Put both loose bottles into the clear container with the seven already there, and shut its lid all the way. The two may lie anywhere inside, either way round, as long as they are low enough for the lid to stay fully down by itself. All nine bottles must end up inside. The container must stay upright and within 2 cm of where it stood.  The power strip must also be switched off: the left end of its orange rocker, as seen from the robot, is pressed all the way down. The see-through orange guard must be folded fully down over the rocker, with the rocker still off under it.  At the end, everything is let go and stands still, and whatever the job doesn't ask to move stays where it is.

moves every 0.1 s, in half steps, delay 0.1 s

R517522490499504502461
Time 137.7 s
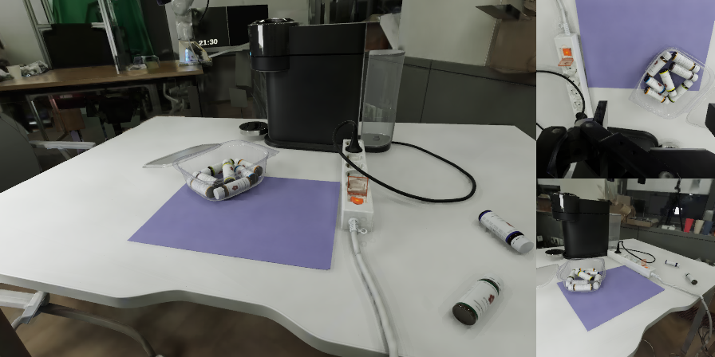C527 R484496353516597517405510529088e436394235

R534546480498510503461
R542556476498512503463
R555562468498514503474
R562562465498514503485
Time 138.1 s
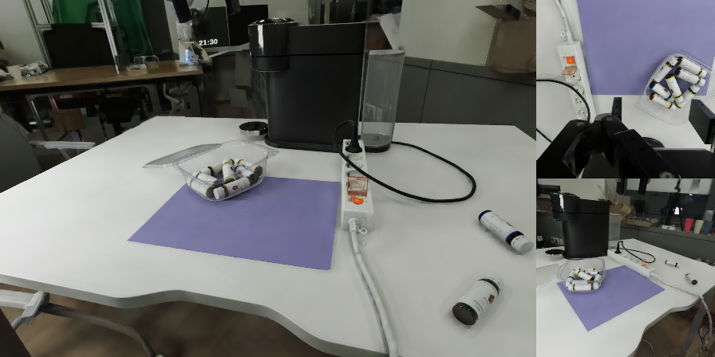C527 R488501351515598515406509533059e437394237

R568560460498516503495
R555546468497510500500
R558544468497510500500
R559544466497510500500
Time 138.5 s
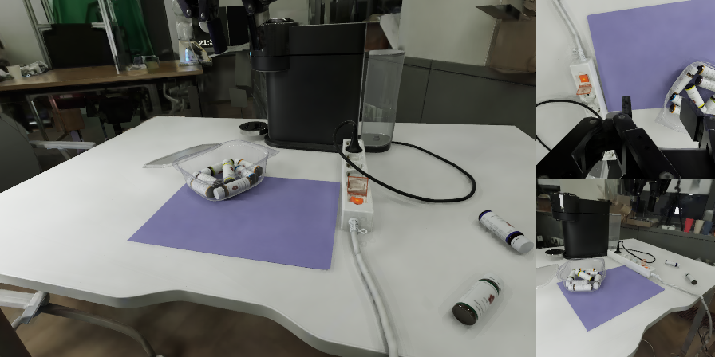C527 R496509345513598512409507541049e440393242

R568550460499510502500
R556542466499508502500
R559544466499508502500
R560546464499508502500
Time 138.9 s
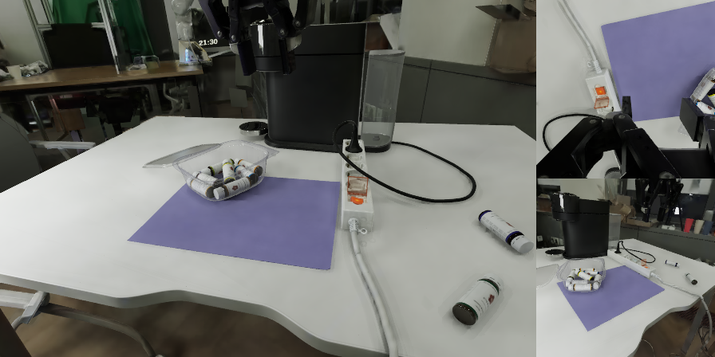C527 R505515340512599509412506547049e443393246

R568550460498510503500
R556542466498508503500
R558542468498508503500
R561544470498508503500
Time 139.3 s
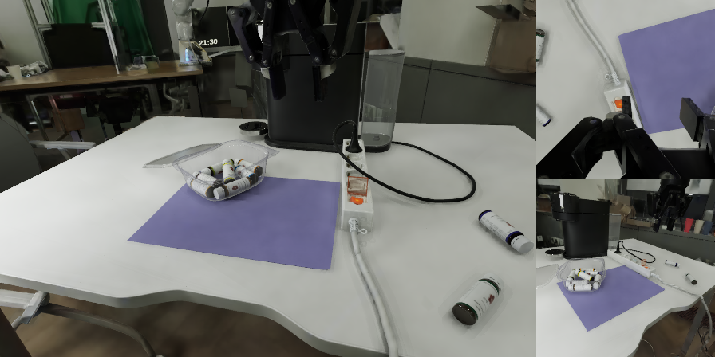C527 R514522334511599507415506552049e447394250

R569546468498510503500
R559538476499508504500
R562540475499510504500
R566544476499510504500
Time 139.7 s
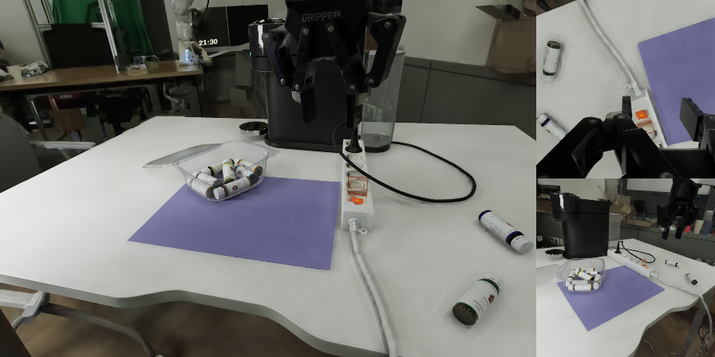C527 R522528329510599505418505557049e452394255

R573550471499512504500
R561542477499508504500
R562544475499510504500
R565546475499510504500
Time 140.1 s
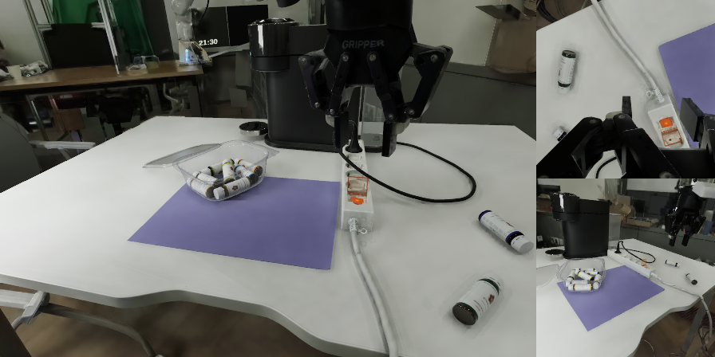C527 R530534324508600503422504562049e457396261

R573552471499512504500
R562542475500508503500
R565548475500510503500
R566550473499510504500
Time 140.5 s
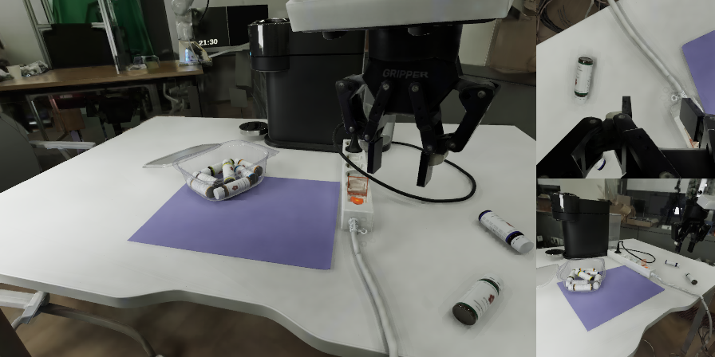C527 R539541319505600502426503567049e463399267

R571556470499512504500
R562546475500508503500
R562552475500510503500
R562556475499510504500
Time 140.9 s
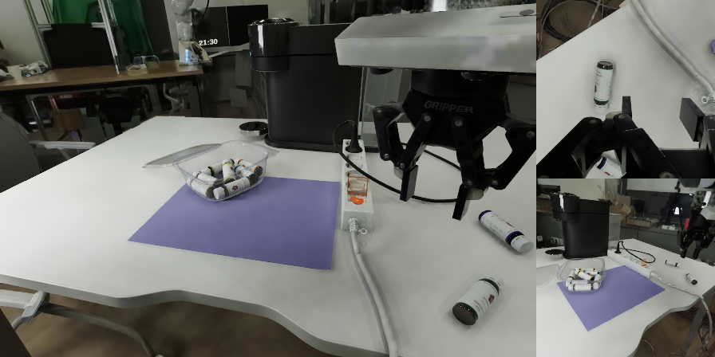C527 R547548314503600501431502572049e470403272

R561558477499510504500
R556554481499508504500
R545552488500506503500
R533546494
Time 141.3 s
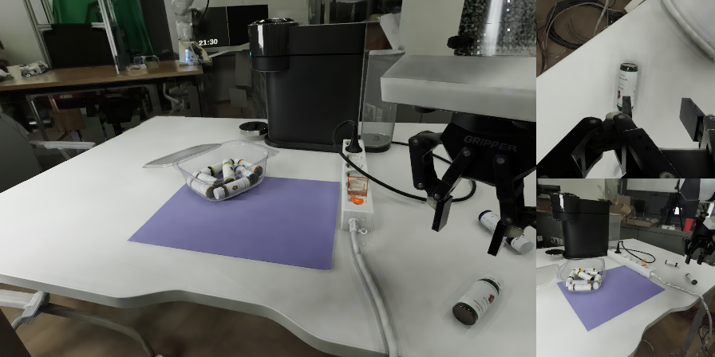C527 R555555309501600499435501576049e477408277

R524540500502502501500
R520534502
R518528503504502501500
R516524502
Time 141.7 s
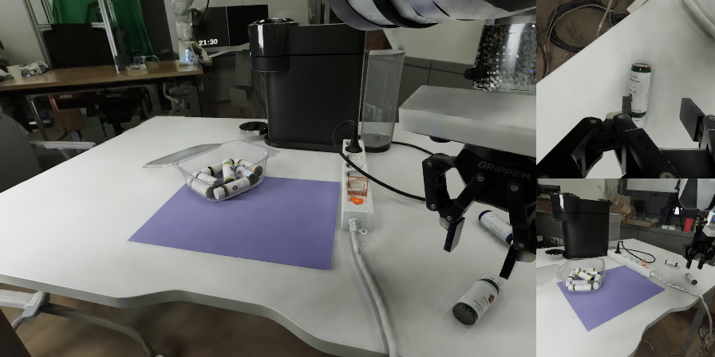C527 R558561308500600498437501578049e482412279

R516522499
R516520499
R514520500503500500500
R510516503
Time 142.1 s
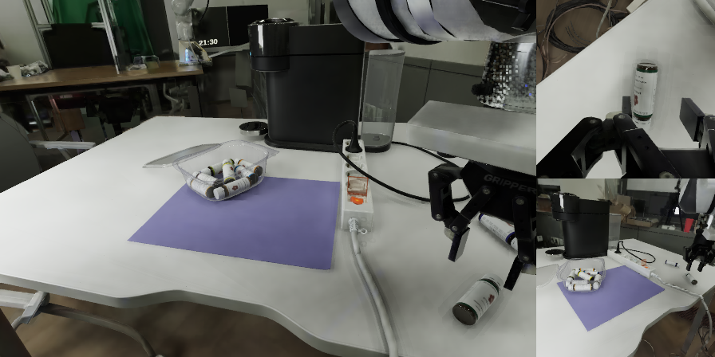C527 R559564307500600499438501578049e484414280

R509512504
R507508505
R507504505
R505504503
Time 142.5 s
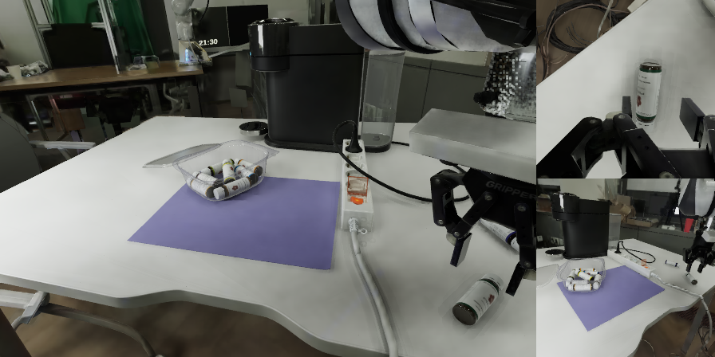C527 R560565307500600499438501579049e485415281

R505502503
R503502502
hold
hold
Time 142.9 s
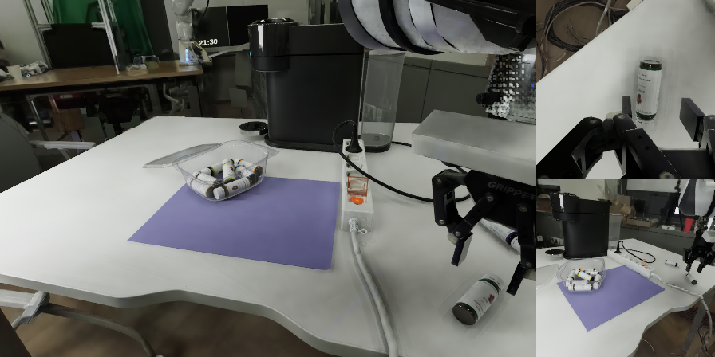C527 R560565308500600500438500578049e486415281

hold
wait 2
R501518498499502502500
R504536498499506502500
R504548498
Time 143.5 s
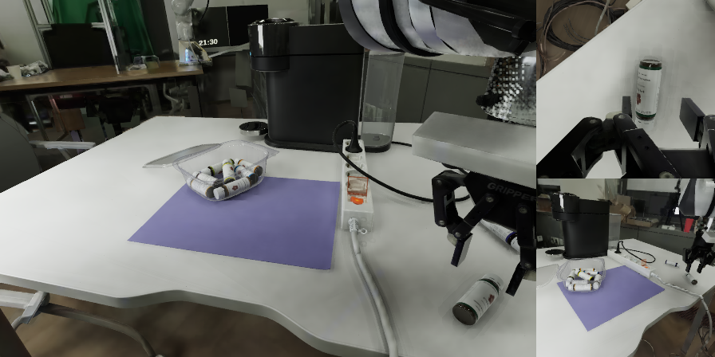C527 R560566308500600500438500579049e486416281

R506552499
R502548497
R500544497
R500528497
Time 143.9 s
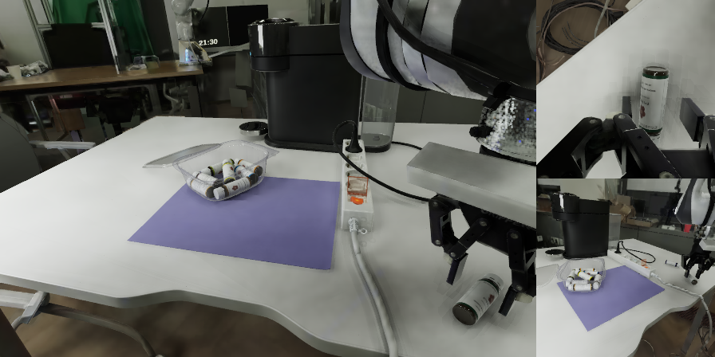C527 R560573307499600500440500580049e490420283

R500514500
R502504501
hold
R502498501501500498460
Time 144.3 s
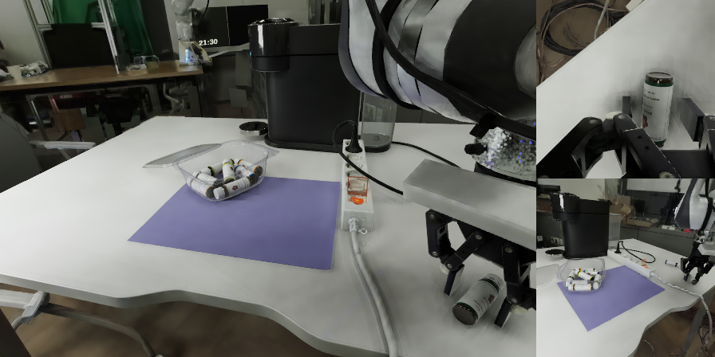C527 R560576307499600500440500580049e491422284

R500498500501500498460
R498498499500500500460
R497498498500500500464
R497498498500500500474
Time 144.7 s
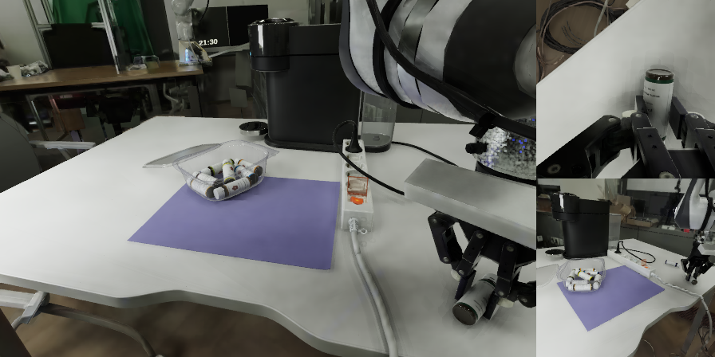C527 R561576307500600500440500580024e491422284

R497498498500500500477
R497498498500500500477
R497498498500500500477
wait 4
R492462504
R487426511500496500490
R467406536498480499490
R445398556496464499490
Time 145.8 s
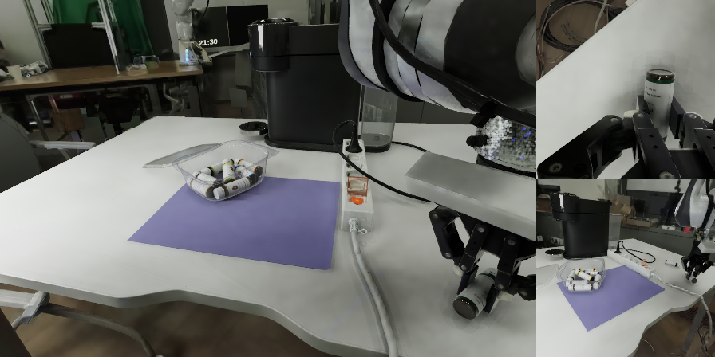C527 R561573308501600501439500579023e490420283

R428412566493456500490
R422430567491456499490
R433448553491462499490
R437458546492462497490
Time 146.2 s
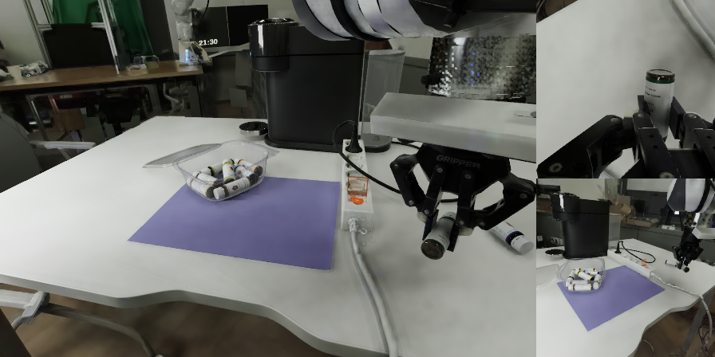C527 R552562320502600501424501565023e481413282

R443462545492462497490
R449466540492464497490
R448466549492462497490
R443466555494460498490
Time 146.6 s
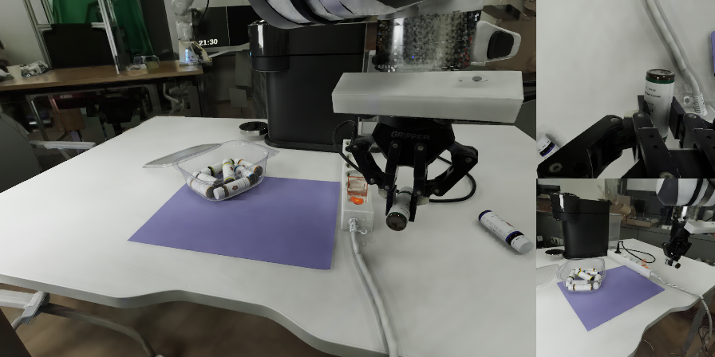C527 R544558329504600499413504549023e475410283

R446468552494464498490
R443468555495464497490
R442470557493462495490
R447472553493464495490
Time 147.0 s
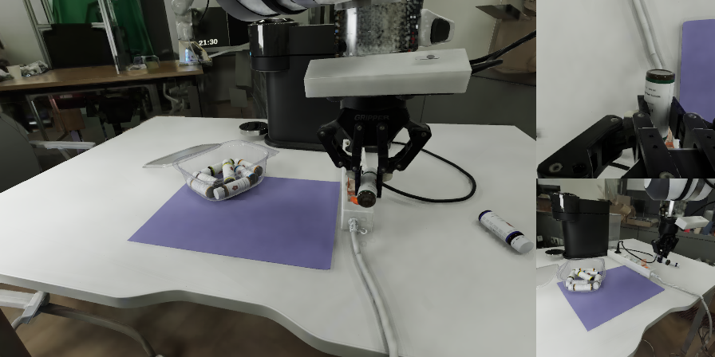C527 R535555339506600500405506532023e471408283

R446474555495462497490
R446474558495460497490
R453476552493464495490
R451476558495464494490
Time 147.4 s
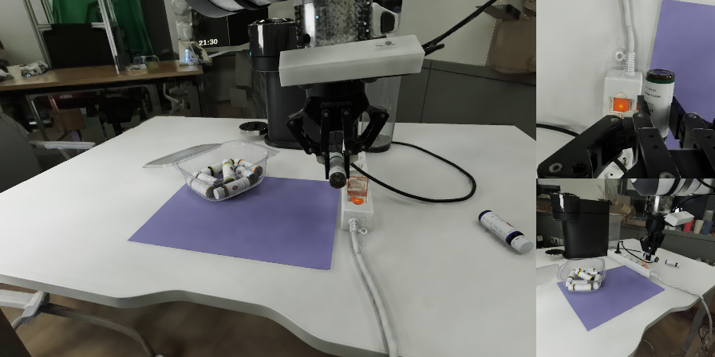C527 R526553348508600501401508513023e467407284

R450478563495462494490
R456480562496464495490
R455482566497462493490
R455482569496462492490
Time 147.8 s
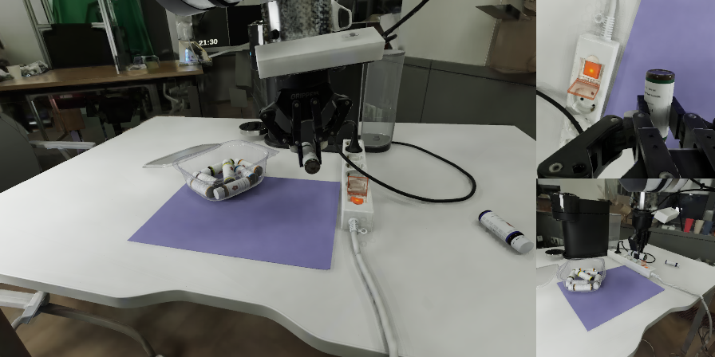C527 R517551357510599502401510494023e464407285

R461484565496464492490
R459488571497464493490
R456494575497462493490
R463498569497464493490
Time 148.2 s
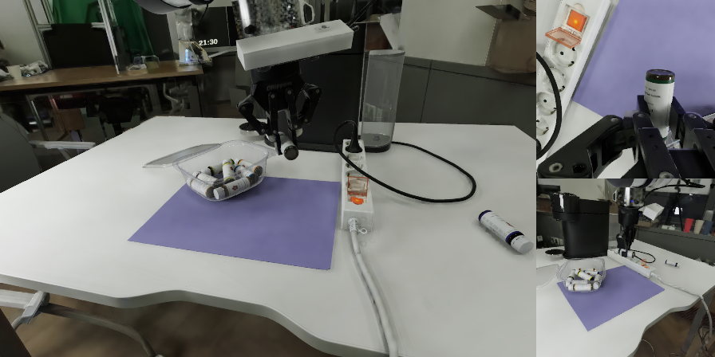C527 R509549367511599505404512475023e462407287

R462506574499462492490
R461510578499462492490
R465514576499464492490
R463520582499464492490
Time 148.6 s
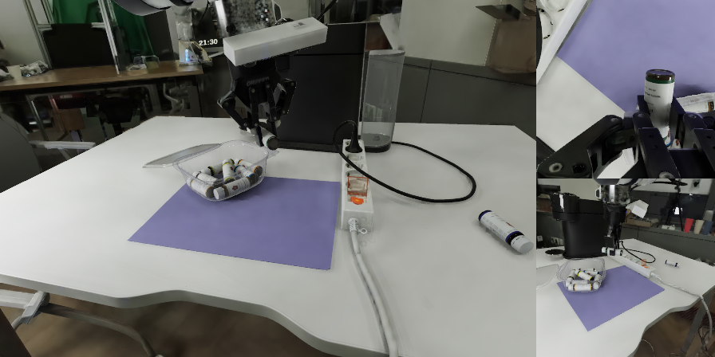C527 R500549376512599508411514457023e460408289

R465524580500464493490
R470526577500466493490
R481524560500474493490
R491530550500482493490
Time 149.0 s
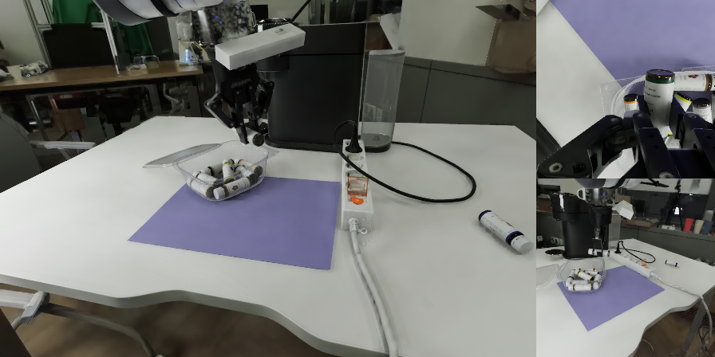C527 R493551385512599511420516443023e460411294

R497532542501488496490
R499532536501490496490
R500530534501492496490
R502526531499492494490
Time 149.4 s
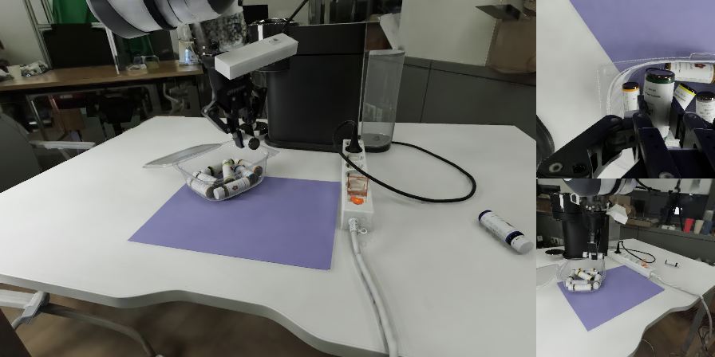C527 R490554388512599512424517438023e460414297

R501524530499494494490
R501522530499494494490
R501522530501494496490
R503522527501494496490
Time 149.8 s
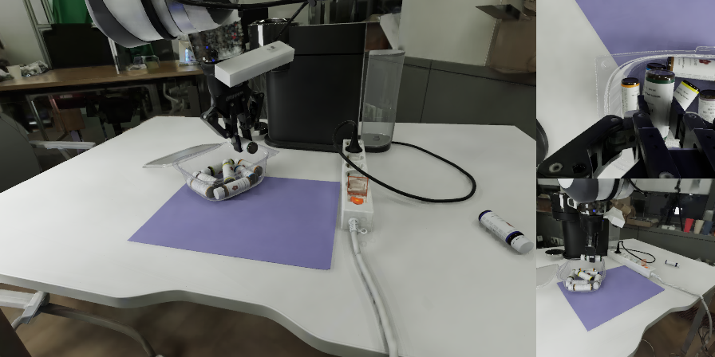C527 R489557390512599512425517436023e460416299

R505518523499496494490
R508512520
R508508520
R510506517
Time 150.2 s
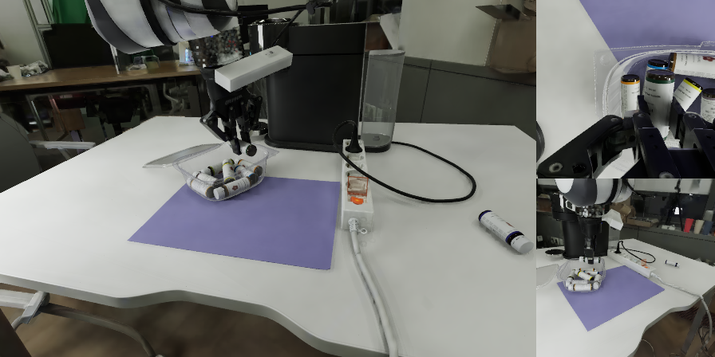C527 R488559391512598513427517434023e460417300

R511506515
R510506514
R509508511
R507506507
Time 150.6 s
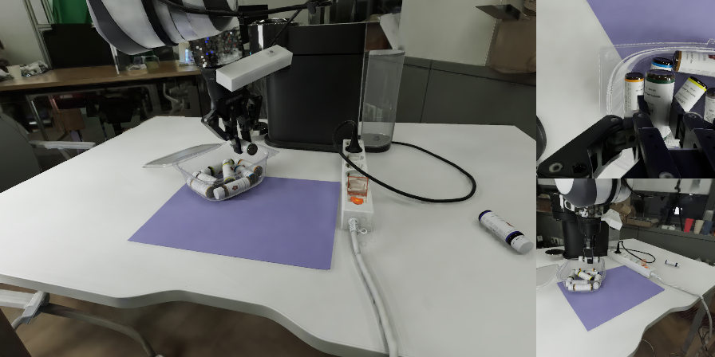C527 R489559393513598513428518433023e460418301

R505504503
hold
hold
R501498496
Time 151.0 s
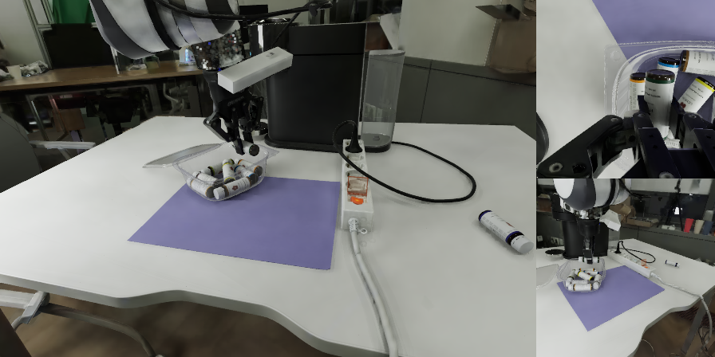C527 R490560394514598513428519434023e460419302

R498498496
R498498496
R498496496
R500496497
R500496497
R500496497
R500496497
R500512503
R500530507
R502540511
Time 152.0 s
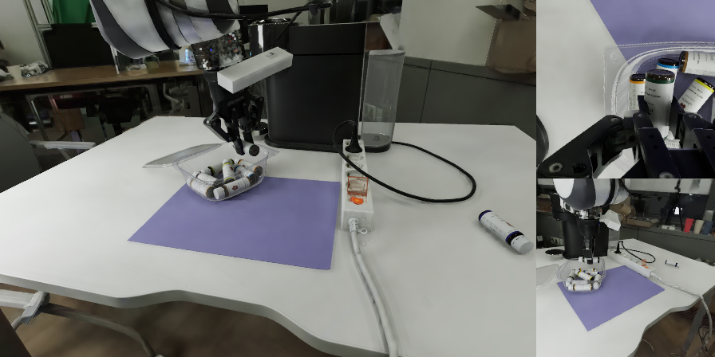C527 R490560394514598512427519434023e460419303

R502550514
R504554515
R507554515
R506540516
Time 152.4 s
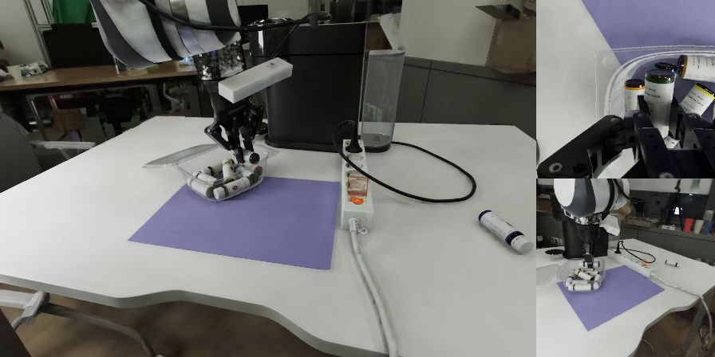C527 R489565393514598510427517434023e461422305

R504528515
R503516517507498500490
R501510516507498500490
R502510514504498501514
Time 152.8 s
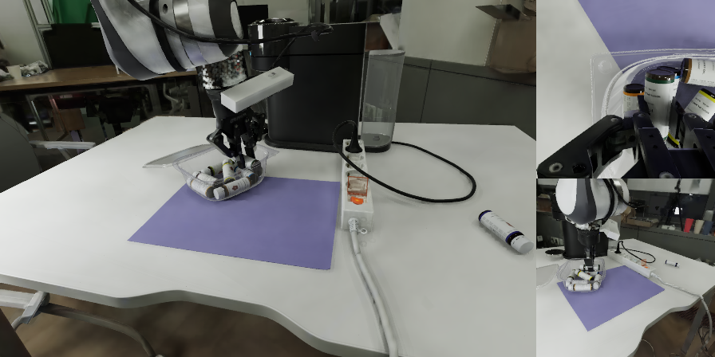C527 R490568393514598511427517434023e461424307

R502510511504500501509
R503510510504500501509
R503510507
R500508503
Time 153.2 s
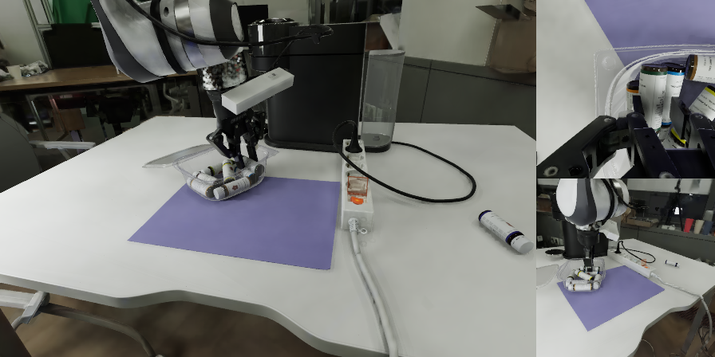C527 R490569395514598512427519434031e462424307

hold
hold
hold
hold
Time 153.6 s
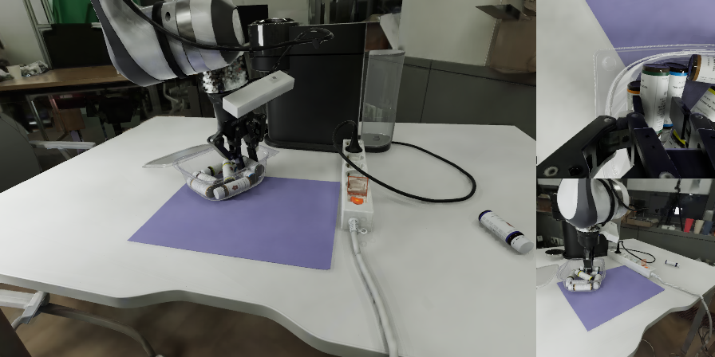C527 R490570395514598513427519434031e462425308

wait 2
R495462494500500500518
R491426489500500500518
R516396474496508502515
R539376452494514505505
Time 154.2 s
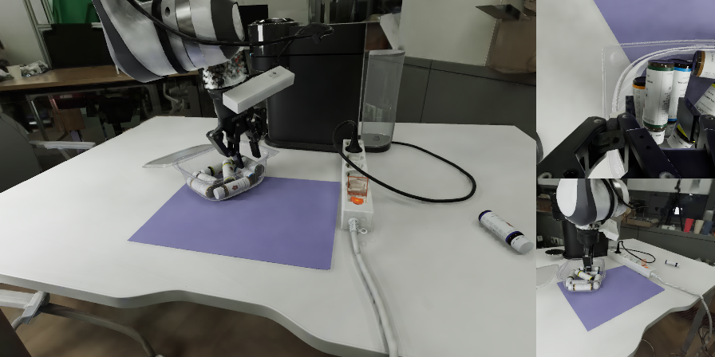C527 R491566396514598514427520434047e462423306

R561392435493518507500
R571420425493516507500
R567448420493514507500
R535472437494508508500
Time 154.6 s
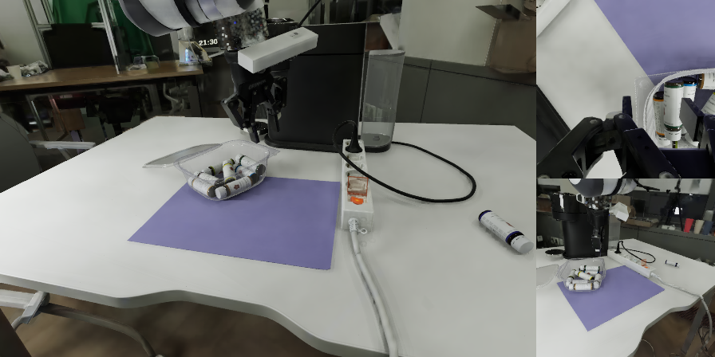C527 R502552392515598511421519442049e463416298

R532482442494506508500
R536482442493506510500
R550480440493508510500
R536480450496506509500
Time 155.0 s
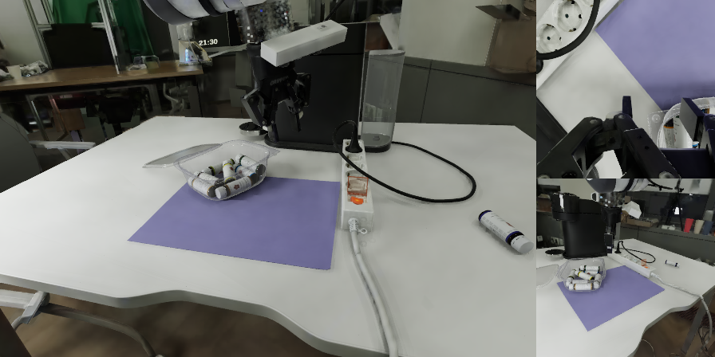C527 R512550385514599509417517447049e466414295

R541480450496506509500
R543482450496508509500
R553482447496510509500
R537484458497506508500
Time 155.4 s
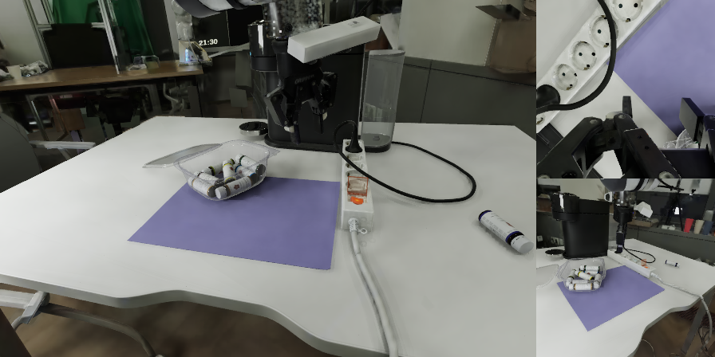C527 R522550379513599507414515452049e470414293

R544484460497506508500
R547486458496506509500
R558488453496508509500
R544490463496506509500
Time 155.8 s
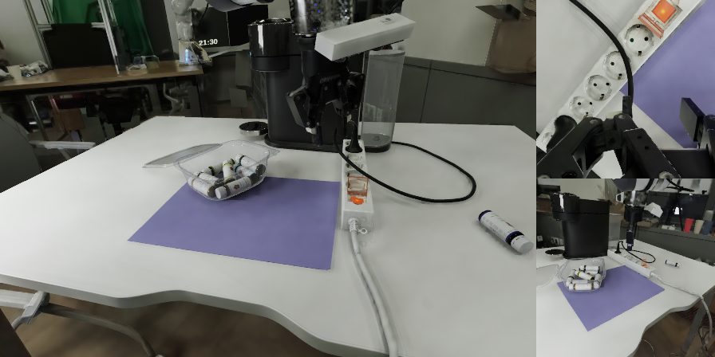C527 R531549373512599506411513457049e473414290

R548496463497506508500
R553500464496508509500
R564504459496510509500
R548506471497506508500
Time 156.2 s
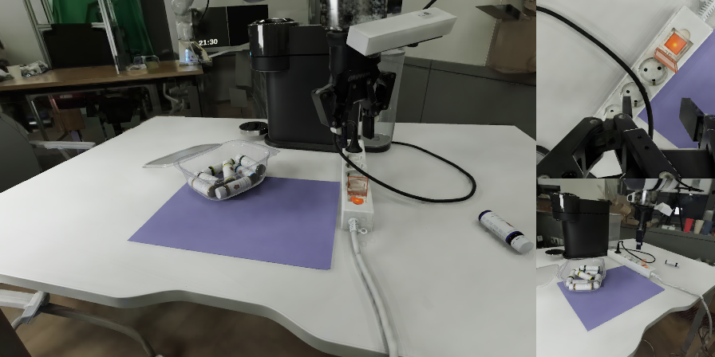C527 R540548366511599504408511462049e476414288

R553508471499506509500
R555512471497506510500
R567512465497508510500
R550510475499506509500
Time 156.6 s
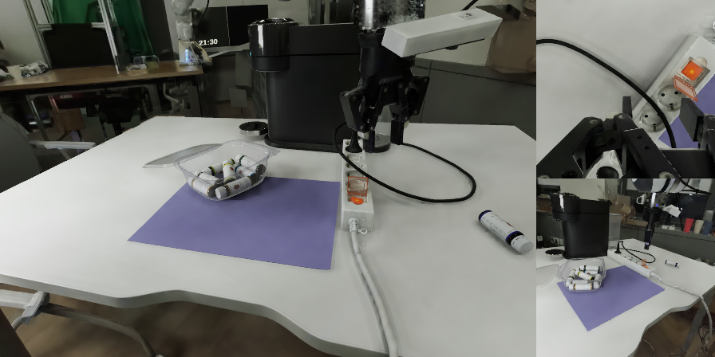C527 R550549361509600502406510468049e480416288

R554512472499506509500
R555516471499508512500
R565516468499510512500
R549514476500506510500
